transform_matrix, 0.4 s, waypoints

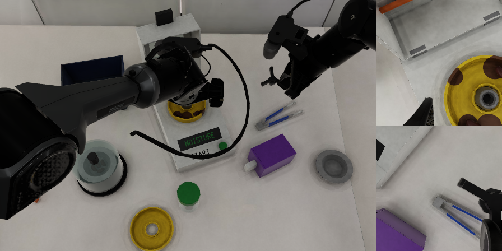R 423 -179 141, 16 30 -94, 88 -48 0, 6. L 415 20 103, 44 -2 -90, -5 -100 0, 99. Camera 3 7 713, 49 1 -87, 1 -100 0
right matrix: 0.449 0.879 0.159 0.423 0.828 -0.476 0.296 -0.179 0.336 -0.001 -0.942 0.141; gripper: 0.006
left matrix: 0.896 -0.051 0.441 0.415 -0.046 -0.999 -0.021 0.020 0.442 -0.001 -0.897 0.103; gripper: 0.099

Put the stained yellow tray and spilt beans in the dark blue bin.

right matrix: 0.449 0.880 0.158 0.423 0.828 -0.476 0.296 -0.179 0.335 -0.002 -0.942 0.141; gripper: 0.000
left matrix: 0.901 -0.051 0.431 0.413 -0.047 -0.999 -0.018 0.019 0.431 -0.004 -0.902 0.101; gripper: 0.100
